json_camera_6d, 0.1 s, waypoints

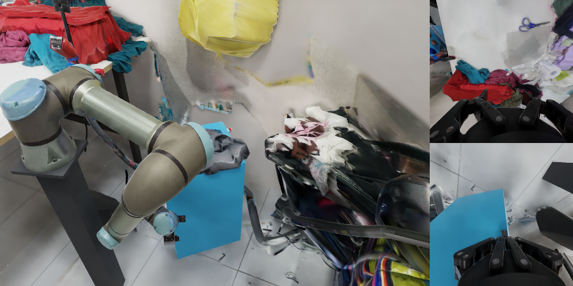R -186 326 1353, -6 19 98, -99 8 -8, 0. L -1041 -572 1034, 9 36 93, -99 -9 13, 87. Camera 652, -1 -76 -65
{"right": {"position": [-0.186, 0.326, 1.353], "rotation": [0.094, 0.979, -0.183, -0.994, 0.081, -0.079], "gripper": 0.000}, "left": {"position": [-1.041, -0.572, 1.034], "rotation": [-0.132, 0.929, -0.345, -0.987, -0.091, 0.132], "gripper": 0.087}}

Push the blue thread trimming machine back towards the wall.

{"right": {"position": [-0.196, 0.318, 1.356], "rotation": [0.092, 0.980, -0.176, -0.993, 0.078, -0.084], "gripper": 0.000}, "left": {"position": [-1.041, -0.572, 1.034], "rotation": [-0.132, 0.929, -0.345, -0.987, -0.091, 0.132], "gripper": 0.087}}
